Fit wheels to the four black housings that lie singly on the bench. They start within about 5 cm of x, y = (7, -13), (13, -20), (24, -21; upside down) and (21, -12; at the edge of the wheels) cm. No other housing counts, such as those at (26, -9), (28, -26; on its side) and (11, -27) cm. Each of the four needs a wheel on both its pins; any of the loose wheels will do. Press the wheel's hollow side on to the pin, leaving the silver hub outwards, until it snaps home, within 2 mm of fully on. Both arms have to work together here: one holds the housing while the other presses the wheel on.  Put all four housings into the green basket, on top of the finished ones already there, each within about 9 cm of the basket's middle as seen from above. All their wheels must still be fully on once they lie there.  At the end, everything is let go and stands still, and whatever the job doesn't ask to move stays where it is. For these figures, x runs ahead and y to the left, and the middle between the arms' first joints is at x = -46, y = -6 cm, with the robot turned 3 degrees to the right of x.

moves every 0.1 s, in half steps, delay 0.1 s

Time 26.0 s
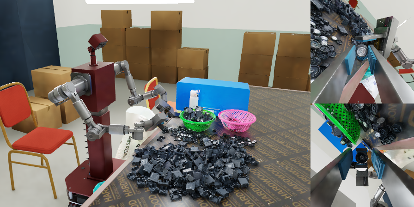C519 R513683683553527580433571520036e409673626 L511681684500527404425436482023e460680789

R500508477487496492500 L501490525503502490490
R497512469475492484500 L501484532505504483490
R494512472458484471518 L501472527511510460490
R494512477443478461518 L500466523518516438490
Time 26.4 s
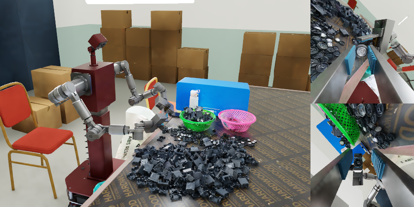C519 R512685678551535578442581502049e411671622 L511678690501532405416449482023e463679794

R494512479441472460506 L501462521521520429490
R492514477436468459500 L500458519524524425490
R493512479438462463500 L502458516524526425490
R493512479440460464500 L502458516525528427490
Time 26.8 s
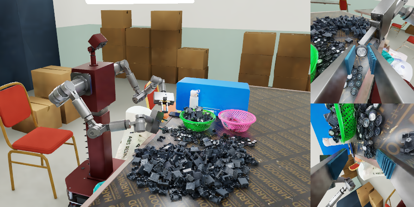C519 R510688674547555569475583451054e414665615 L512670694506546411400504495023e472672798

R494510479443456465500 L502460516526532431490
R493510479442452470500 L504460516528532435490
R493510479446448473500 L502470512520524455490
R493510479446444475500 L500480506513516470490
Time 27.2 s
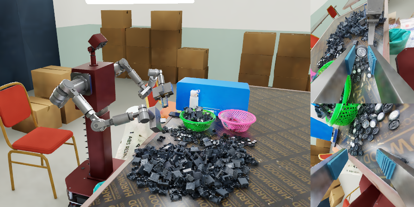C519 R509690670539572558519555419054e420655612 L513661698512557419414547521023e482662801

R493510481451442477500 L499492503506508487490
R493510481452438479500
R493508479455434482500
R491508480457434486500
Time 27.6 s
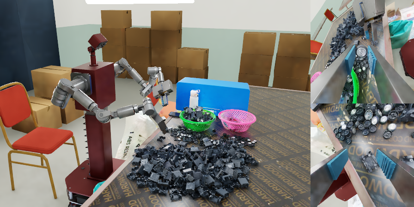C519 R507693665527586544564518425054e427643614 L512661698512559420418551525023e484659801

R494510483467442491500
R495514487472446493500
R497522492483468495500
R499528496494488500500
